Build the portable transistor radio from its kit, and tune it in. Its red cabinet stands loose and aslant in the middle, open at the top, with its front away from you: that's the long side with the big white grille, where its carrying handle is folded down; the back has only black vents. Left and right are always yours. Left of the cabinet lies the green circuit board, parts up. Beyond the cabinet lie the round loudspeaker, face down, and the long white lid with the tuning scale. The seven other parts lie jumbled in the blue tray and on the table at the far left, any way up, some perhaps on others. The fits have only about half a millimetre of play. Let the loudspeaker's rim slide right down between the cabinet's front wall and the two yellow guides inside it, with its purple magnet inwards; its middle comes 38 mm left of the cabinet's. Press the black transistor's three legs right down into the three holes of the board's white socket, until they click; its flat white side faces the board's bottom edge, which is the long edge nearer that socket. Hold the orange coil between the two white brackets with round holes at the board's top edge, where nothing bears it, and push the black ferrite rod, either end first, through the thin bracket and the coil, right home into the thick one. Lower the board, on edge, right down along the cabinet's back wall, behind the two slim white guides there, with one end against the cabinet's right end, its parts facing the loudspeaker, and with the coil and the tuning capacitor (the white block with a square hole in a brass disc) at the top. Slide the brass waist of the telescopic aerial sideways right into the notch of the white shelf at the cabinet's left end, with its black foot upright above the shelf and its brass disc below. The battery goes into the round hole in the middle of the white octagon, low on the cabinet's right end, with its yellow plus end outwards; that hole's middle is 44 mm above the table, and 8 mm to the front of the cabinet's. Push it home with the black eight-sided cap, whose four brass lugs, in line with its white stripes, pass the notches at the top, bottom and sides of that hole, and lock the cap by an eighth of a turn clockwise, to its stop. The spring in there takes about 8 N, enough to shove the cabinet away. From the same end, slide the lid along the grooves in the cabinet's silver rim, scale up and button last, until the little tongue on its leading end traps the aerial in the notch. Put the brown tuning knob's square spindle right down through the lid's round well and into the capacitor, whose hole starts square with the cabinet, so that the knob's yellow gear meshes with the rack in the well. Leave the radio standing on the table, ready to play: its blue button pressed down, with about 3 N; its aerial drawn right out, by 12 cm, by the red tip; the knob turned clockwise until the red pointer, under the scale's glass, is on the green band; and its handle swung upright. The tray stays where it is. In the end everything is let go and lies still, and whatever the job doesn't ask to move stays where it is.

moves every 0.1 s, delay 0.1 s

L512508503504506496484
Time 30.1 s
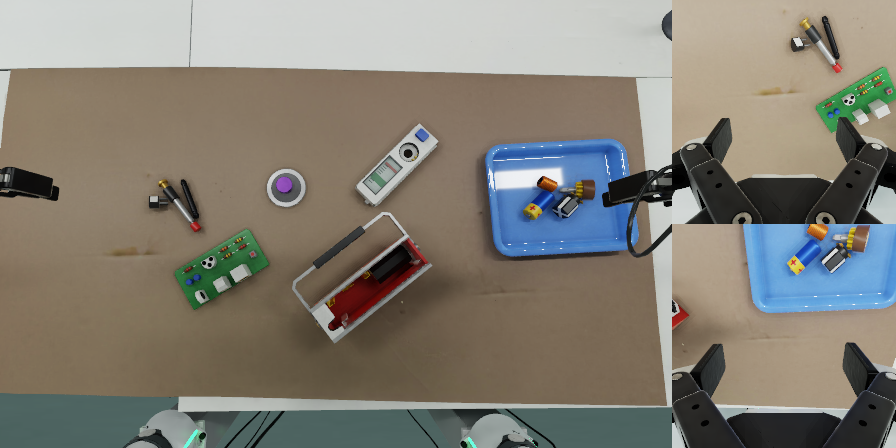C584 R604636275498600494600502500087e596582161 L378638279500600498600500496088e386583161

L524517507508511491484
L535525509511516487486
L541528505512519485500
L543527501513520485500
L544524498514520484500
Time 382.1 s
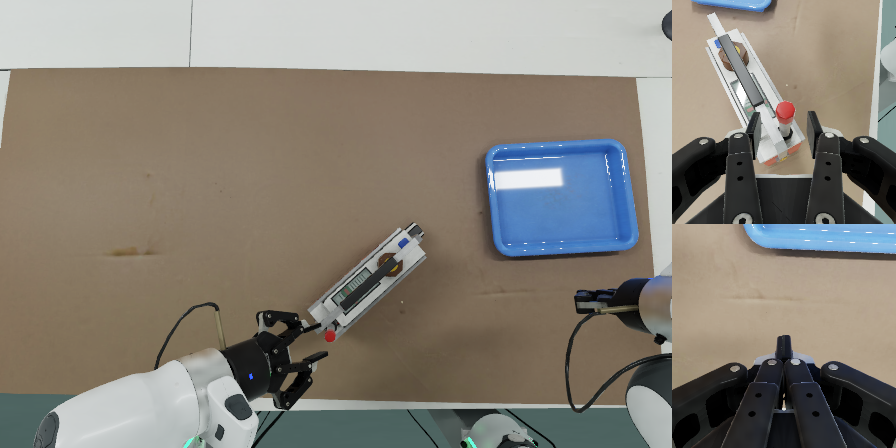C584 R602665238500600500600500509000e604583119 L488651222568572515522499402042e374586120

L495497496502503499500
L496498496
L498499497
L499500498
hold
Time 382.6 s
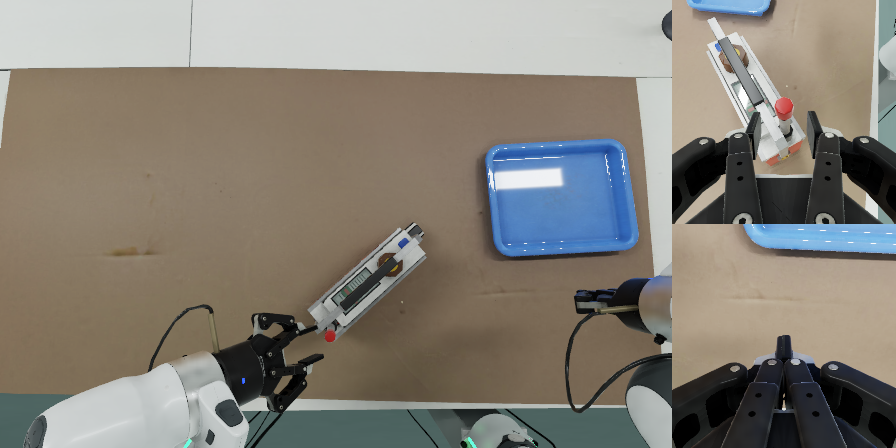C584 R602665238500600500600500509000e604583119 L487650222569571515520501402042e373586119

hold
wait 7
L506505503
L511510504
L514513505
L514513505
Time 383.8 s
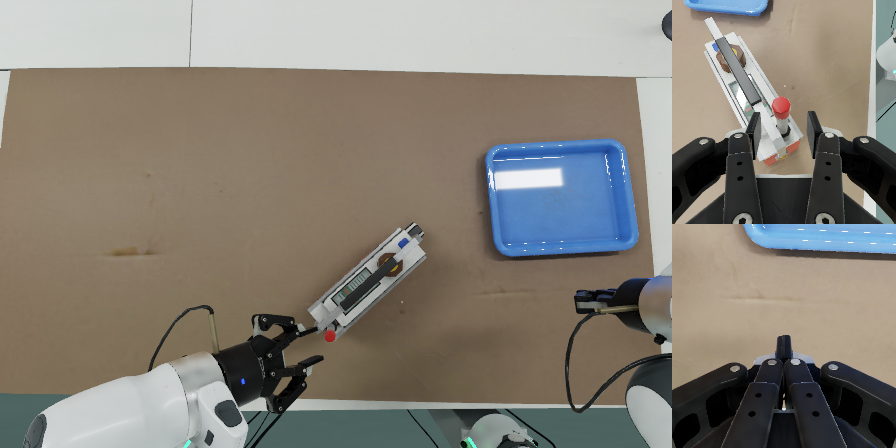C584 R602665238500600500600500509000e604583119 L487651221570570514519500402042e373586119

L515514506
L515513506
L515511506
L515511507
L515510507
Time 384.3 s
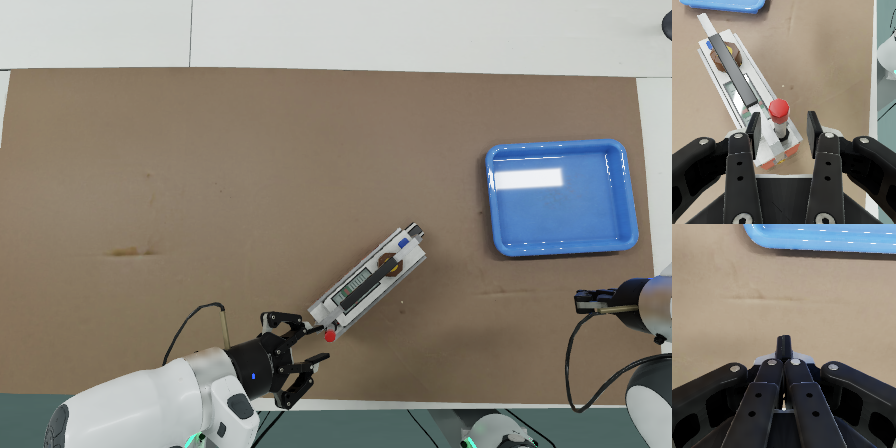C584 R602665238500600500600500509000e604583119 L489654221570571513519500402042e374585122

L516510507
L515508507
L513506506
L511504506
L510502506
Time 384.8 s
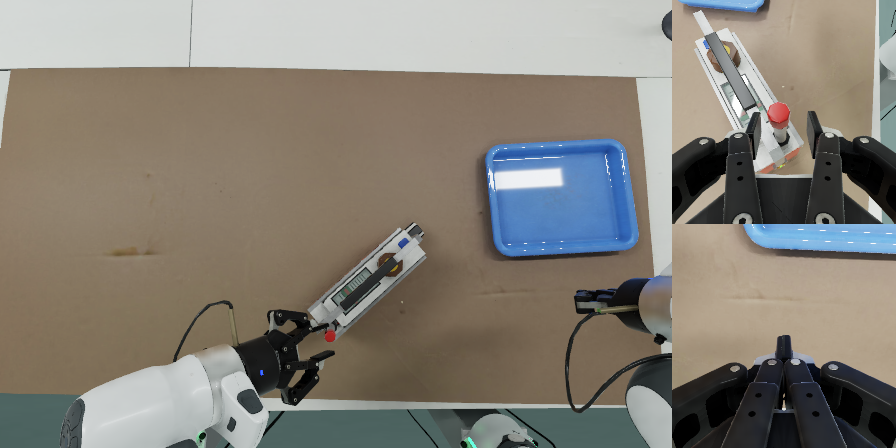C584 R602665238500600500600500509000e604583119 L491657222569571513519500402042e376584124

L509502505
L509502505
L508503505
L506502504
L504501503
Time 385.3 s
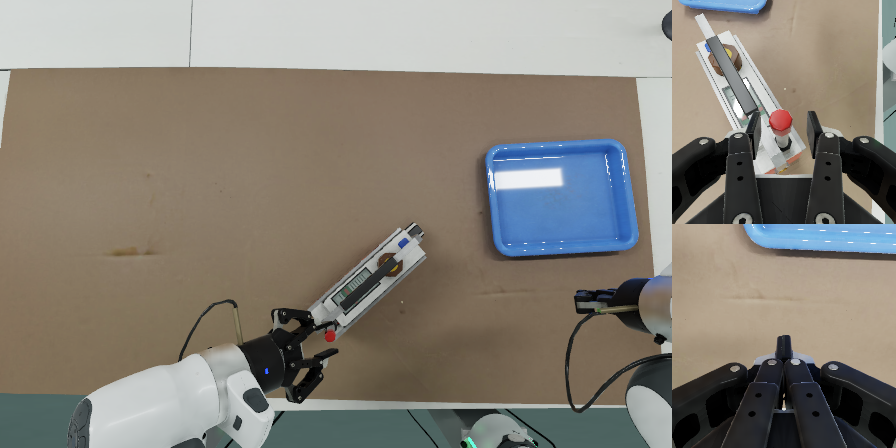C584 R602665238500600500600500509000e604583119 L493657222569571514519501402042e377584125

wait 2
L498499499
L498499498
L498499498
L498499498
L498499498
L498499498
L498499498
L498499498
L498499498500500499460
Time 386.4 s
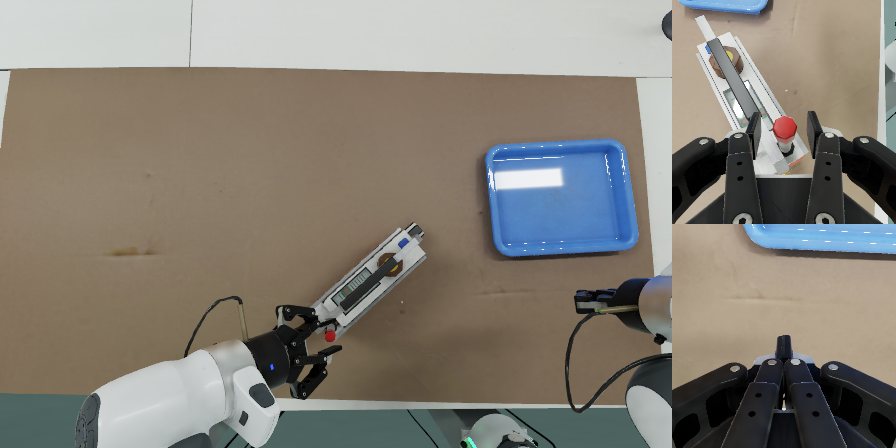C584 R602665238500600500600500509000e604583119 L494658223569571514519501402042e378583127

L498499498500500499460
L498499498500500500460
L497500498500500500476
L497500498500500500480
L497500498500500500480
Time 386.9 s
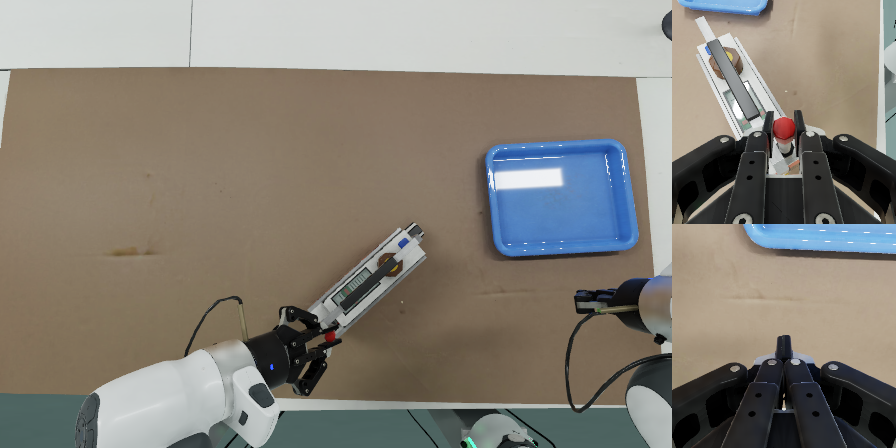C584 R602665238500600500600500509000e604583119 L494657223569571514519501402020e378583127

L498500499500500500480
L498500499
hold
hold
hold
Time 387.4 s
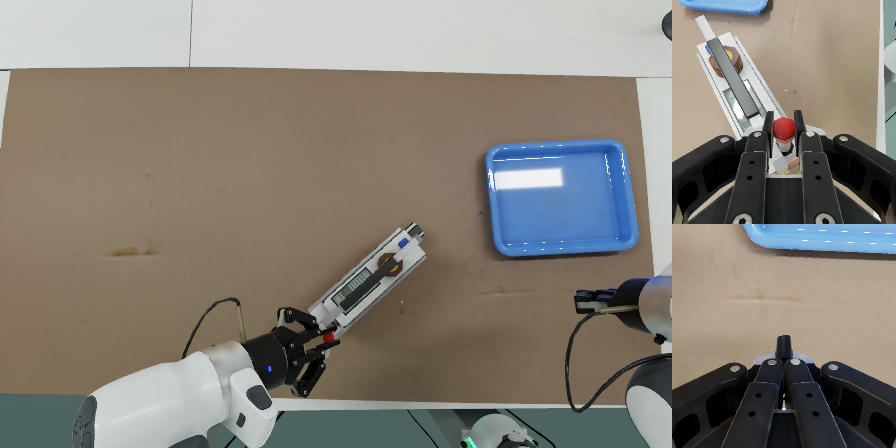C584 R602665238500600500600500509000e604583119 L493657223569570514519501402020e377584126

L500490500
L500479500
L500469500
L500461500
L500457501
L500457502
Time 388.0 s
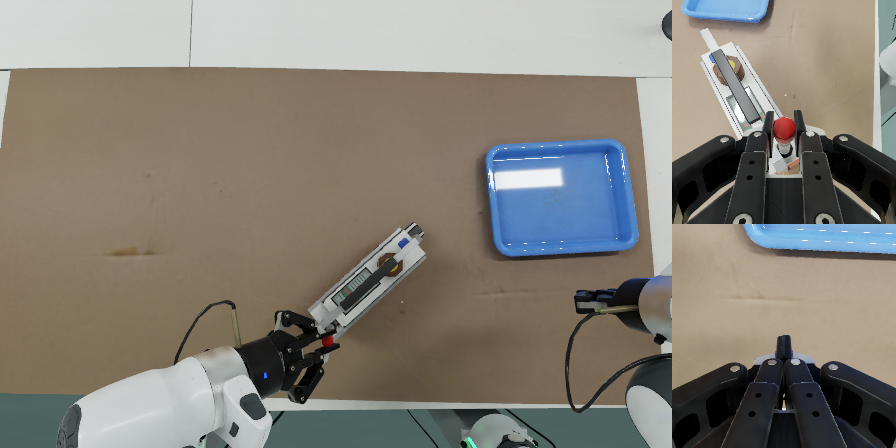C584 R602665238500600500600500509000e604583119 L493651222570569514518502402020e376584124

L501459502
L501460502498499502490
L501463502498498502490
L501464502498498502490
L501470503498498502490
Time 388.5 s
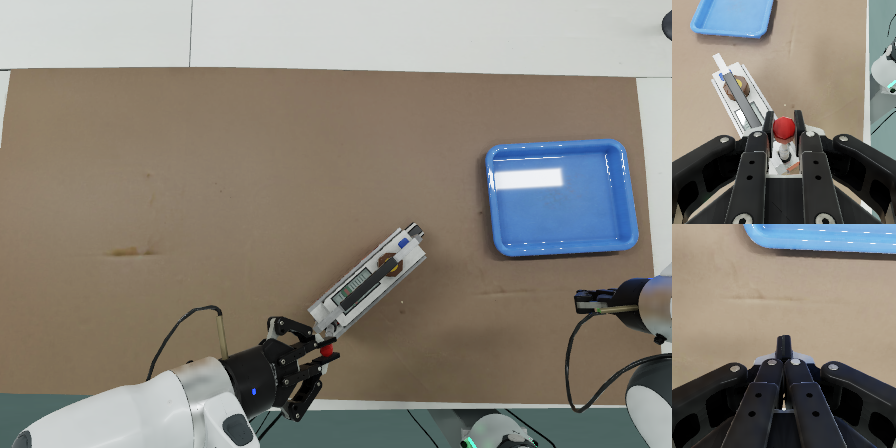C584 R602665238500600500600500509000e604583119 L493638222571569514518502402020e374586120

L501475503498498502490
L500480503498498503490
L500482503498498503490
L500483503497498503490
L500483504497497503490
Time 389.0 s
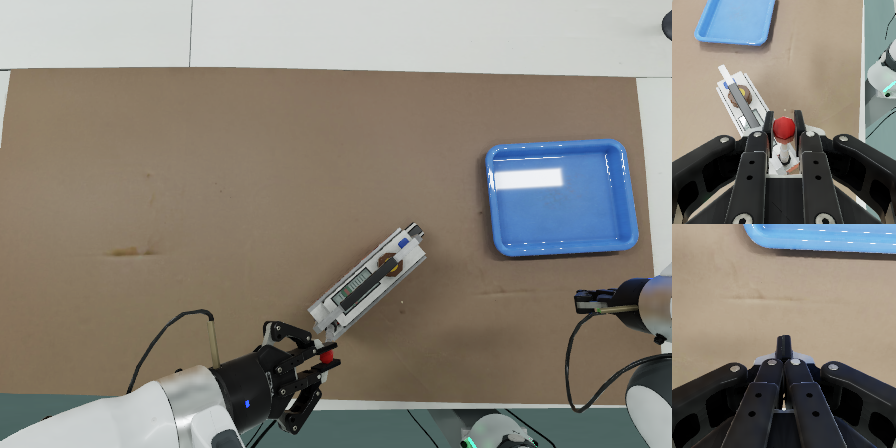C584 R602665238500600500600500509000e604583119 L493630222571569514517502402020e374586119

L499487504497497503490
L499491504498497503490
L499494503498497502490
L499496504498497502490
L499496504498497502490
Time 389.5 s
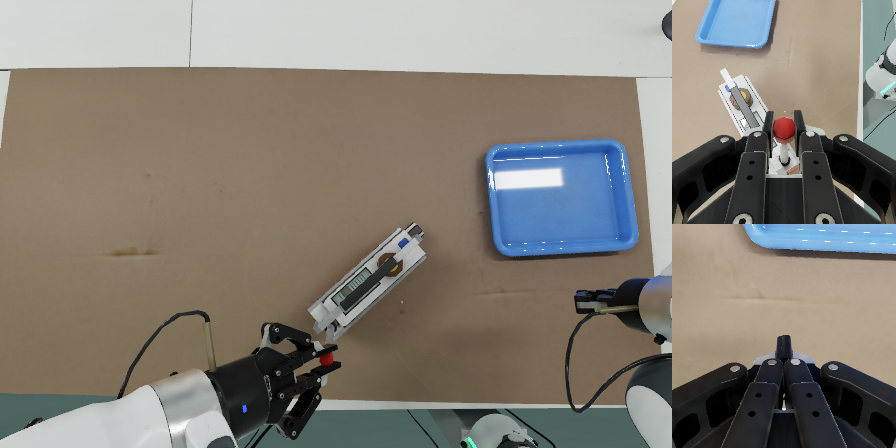C584 R602665238500600500600500509000e604583119 L494627222571569514517502401020e374586119

L499496504498497503490
L499497503498498503490
L500497503
L502497503
L503497503
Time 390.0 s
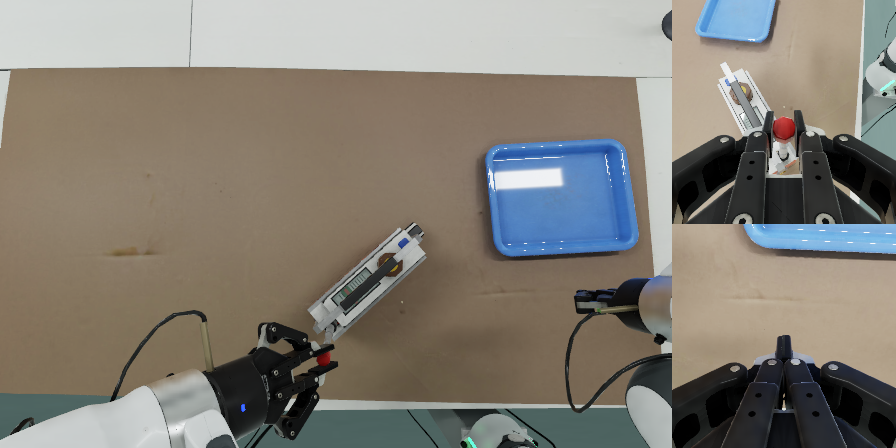C584 R602665238500600500600500509000e604583119 L492627222569571514519501402020e375586119

L504497503
L503497503
L503497503
L503497503
L503497503
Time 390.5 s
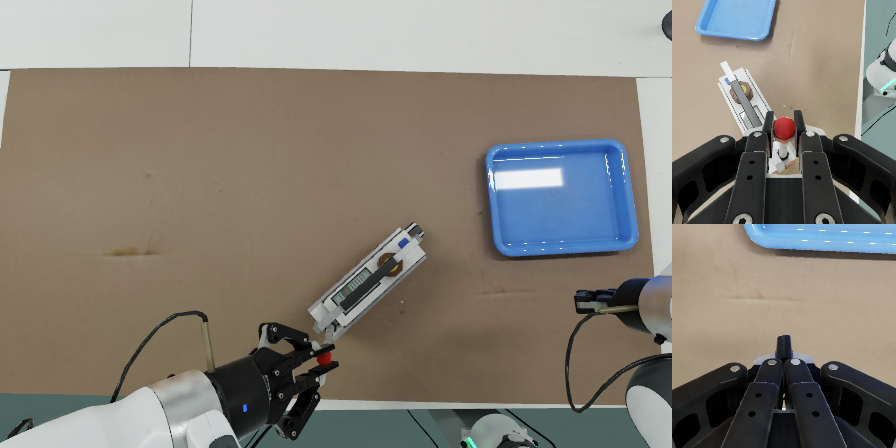C584 R602665238500600500600500509000e604583119 L493627222569571514519500402020e375586119

L502497503
L502497503
L501497502
L501497501
L500497501
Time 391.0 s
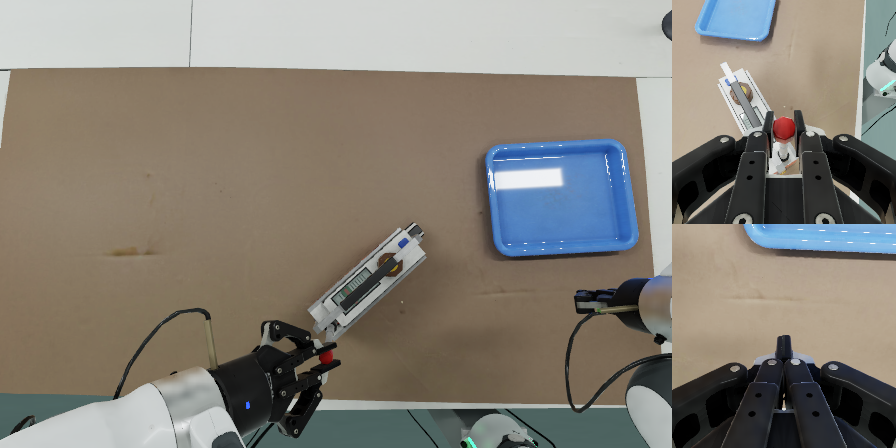C584 R602665238500600500600500509000e604583119 L493627222569571513519500402020e376585119

L500497501
L500497501501500499524
L500497501501500499524
L500497501501500499524
L499505497499500500515
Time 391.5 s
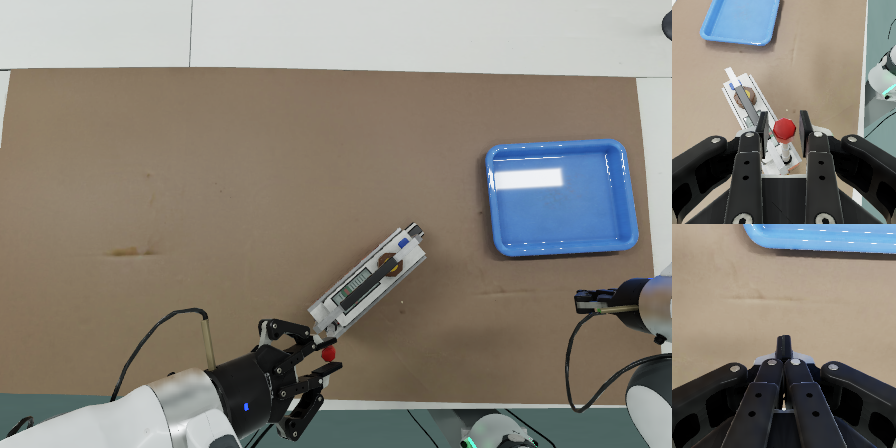C584 R602665238500600500600500509000e604583119 L494624224570570515520502402035e376585119

L496517495497500502500
L496521495497500502500
L496518495497500502500
L497512496
L499505497
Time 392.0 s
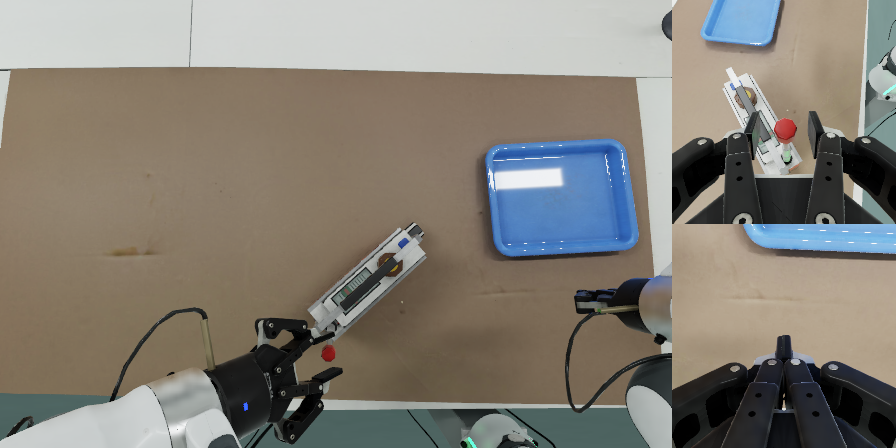C584 R602665238500600500600500509000e604583119 L493626223569571515520501402044e376585119

L500500497
L501498498
L501498498
L492489496
L483480494
L470473492
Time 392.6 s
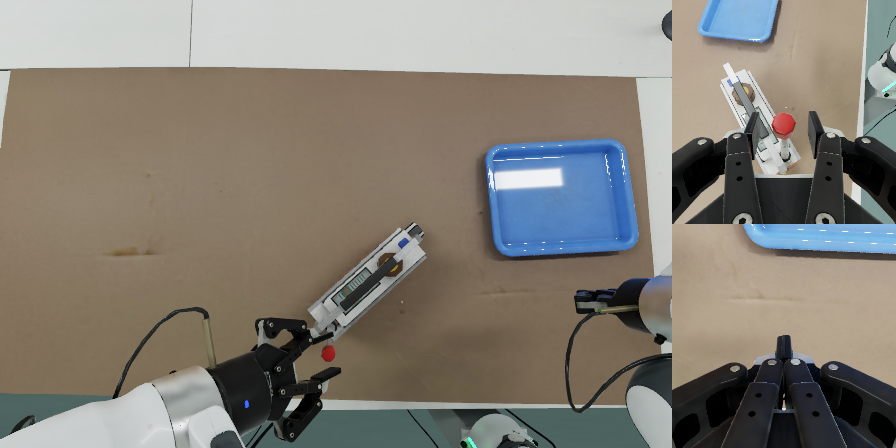C584 R602665238500600500600500509000e604583119 L493627223569571514520500402044e375586119

L460469491
L452478491
L446487492
L449497494502499502500
L448503494503499502500
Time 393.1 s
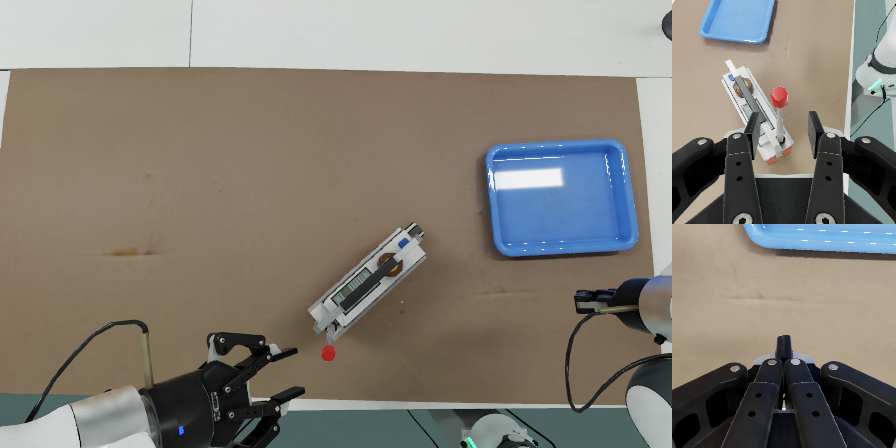C584 R602665238500600500600500509000e604583119 L481618220571569512519498402044e369589113

L449505494503499503500
L451505494504500503500
L462504496504500503500
L467504497504500503500
L471505498504500503500
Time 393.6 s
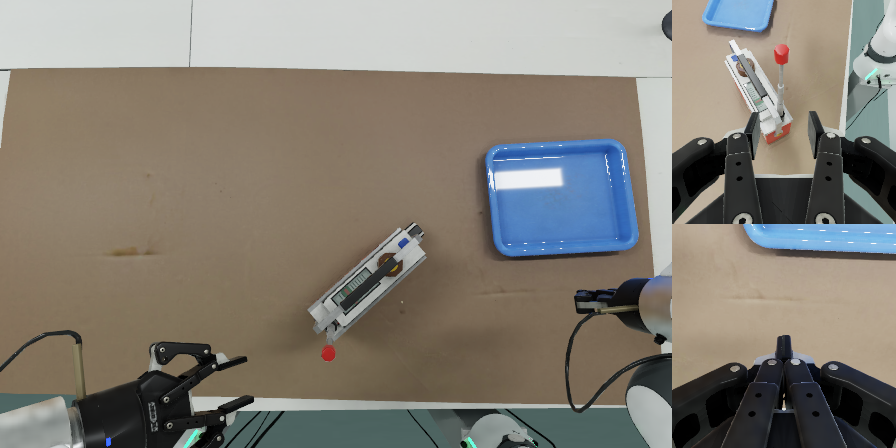C584 R602665238500600500600500509000e604583119 L466617217571569512520496402044e363594106

L472505499504500503500
L473504499505501503500
L475504499505501503500
L478503499505500503500
L479503500504500503500
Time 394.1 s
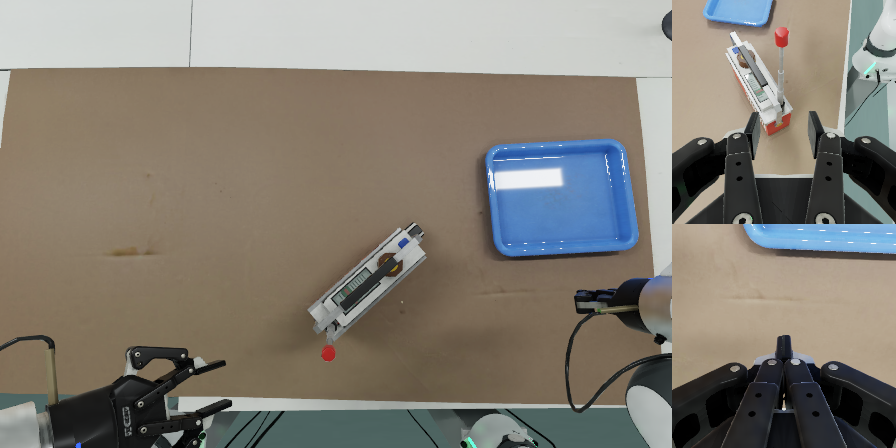C584 R602665238500600500600500509000e604583119 L460618216571569512519496402044e361597103

L480503500504500503500
L480503500504500503500
L482503501504500503500
L484503501505500503500
L487504502505500503500
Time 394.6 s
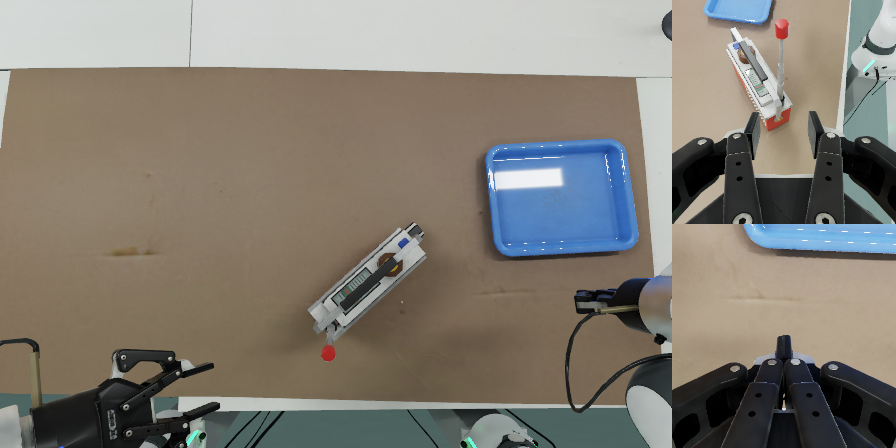C584 R602665238500600500600500509000e604583119 L457618215571569511520496402044e360598101

L488504502505500503500
L489504502504500503500
L489503503504500503500
L491502502504500502500
L494501501
